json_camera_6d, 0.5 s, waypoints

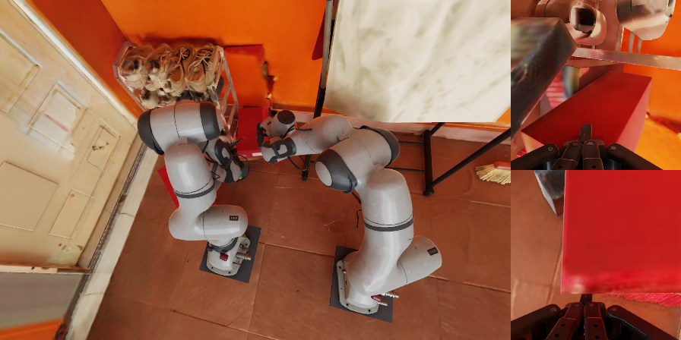R 85 -118 1281, -11 24 96, -3 -97 24, 0. L -106 -106 1298, 32 -59 74, -10 -80 -59, 0. Camera 1326, -12 -41 -91
{"right": {"position": [0.085, -0.118, 1.281], "rotation": [-0.994, 0.004, -0.112, -0.031, -0.971, 0.238], "gripper": 0.000}, "left": {"position": [-0.106, -0.106, 1.298], "rotation": [-0.942, -0.113, 0.317, -0.103, -0.801, -0.590], "gripper": 0.000}}

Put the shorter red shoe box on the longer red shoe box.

{"right": {"position": [0.074, -0.117, 1.281], "rotation": [-0.991, 0.005, -0.131, -0.037, -0.970, 0.240], "gripper": 0.000}, "left": {"position": [-0.090, -0.104, 1.298], "rotation": [-0.932, -0.131, 0.339, -0.102, -0.801, -0.590], "gripper": 0.000}}
